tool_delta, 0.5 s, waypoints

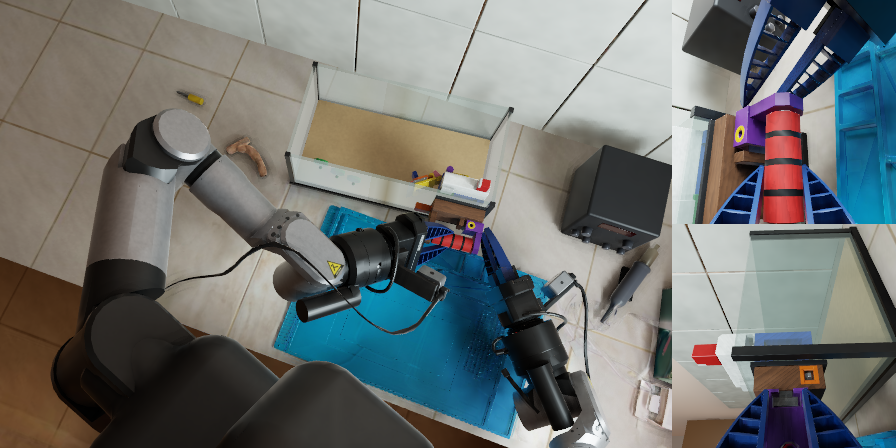R 258 959 244, -31 -1 95, 0 100 0, 23. L 185 960 244, 82 49 30, -18 71 -68, 25. Camera 1055, 0 96 27, 100 0 0

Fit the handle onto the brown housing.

R496500503500500500499 L499500500500500500506
